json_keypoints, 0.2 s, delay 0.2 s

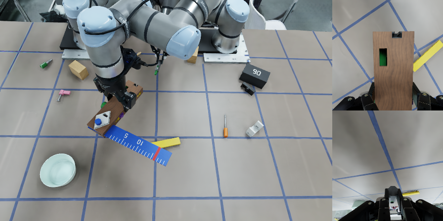R 224 11 113, 70 -18 -69, 26 97 0, 18. L 525 -128 218, 2 -1 -100, 52 85 0, 63. Camera 891 -2 803, -51 5 -86, 1 100 5
{"right": {"points": [140.7, 32.7, 196.1, 219.6, -7.6, 113.0, 229.2, 28.9, 113.0]}, "left": {"points": [523.7, -127.1, 338.0, 547.3, -92.8, 218.0, 503.6, -163.6, 218.0]}}

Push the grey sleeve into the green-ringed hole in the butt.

{"right": {"points": [140.8, 32.9, 196.3, 221.8, 1.1, 113.1, 226.9, 20.4, 113.1]}, "left": {"points": [540.5, -126.3, 351.8, 554.8, -109.9, 231.9, 529.8, -144.8, 231.8]}}
